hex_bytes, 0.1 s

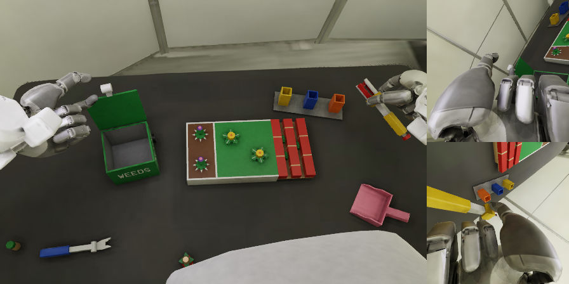R 377 631 431, -47 86 20, -77 -29 -57, 20, tips -47 -77 195, -45 -106 197, -28 -73 100, -8 -77 94, 10 -85 84. L -224 481 349, 70 14 70, -10 99 -10, 43, tips -52 67 196, -52 120 195, -28 77 99, -7 79 94, 11 86 83. Camera 766, 0 89 45, 100 0 0

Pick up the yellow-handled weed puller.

7C58EF8B071978F889FFF8008008008008008008008008008008008008008008008008008008008008008CE800800800800800800800800800800800800800800800
